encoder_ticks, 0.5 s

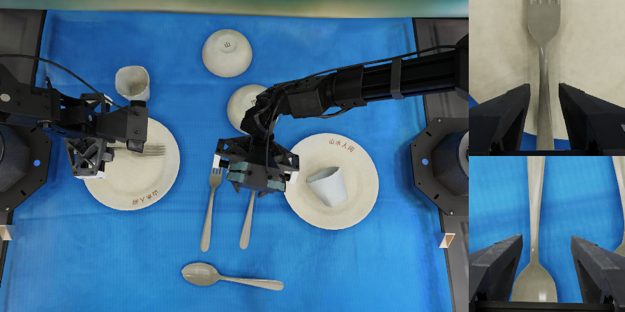R joints -9 26 15 47 56 -118, -54 -37 47, -57 14 -81, 19 98 3, 38. L joints 9 -11 57 -2 40 9, 32 244 47, 1 -8 -100, -100 -2 0, 22. Camera -137 6 678, 24 -2 -97, 1 -100 2
1946,2346,2219,2579,2680,701,38,2149,1918,2691,2026,2503,2151,22

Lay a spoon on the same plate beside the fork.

1962,2375,2232,2591,2656,688,38,2260,1862,2612,2024,2638,2181,23
